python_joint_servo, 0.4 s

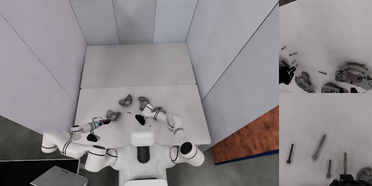R joints 65 120 -125 -45 -143 -65 105, 415 -43 33, 27 2 -96, 74 63 23, 7. L joints -21 -47 160 96 164 -13 274, 326 270 143, 47 -48 -74, 26 88 -40, 19. Camera -110 17 1386, 48 -1 -88, -3 -100 -1
right.servo_j([1.130, 2.096, -2.177, -0.793, -2.496, -1.126, 1.841])
right.gripper.move(0.007)
left.servo_j([-0.362, -0.822, 2.793, 1.683, 2.862, -0.232, 4.775])
left.gripper.move(0.019)

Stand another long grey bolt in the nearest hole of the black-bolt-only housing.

right.servo_j([1.068, 1.963, -2.134, -1.109, -2.428, -1.449, 2.252])
right.gripper.move(0.000)
left.gripper.move(0.020)
